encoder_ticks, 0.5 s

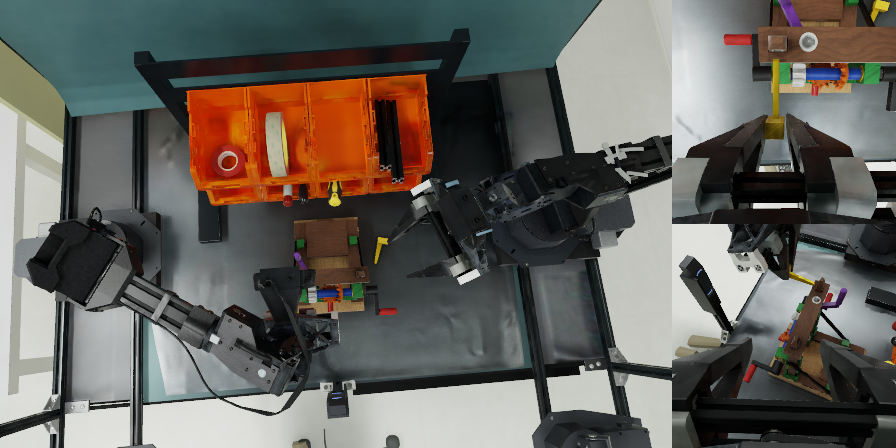R joints 10 -32 27 14 39 -15, -98 -121 361, -30 78 -56, 94 35 -1, 55. L joints -32 24 -27 20 104 -119, -171 62 240, 37 -2 -93, -1 -100 2, 13. Camera -198 -10 1043, 22 -1 -98, -8 -100 0
2164,1686,2354,2207,2497,1872,55,1687,2319,1738,2277,3227,699,13

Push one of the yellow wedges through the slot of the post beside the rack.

2164,1686,2354,2207,2497,1872,55,1698,2314,1747,2281,3222,704,0
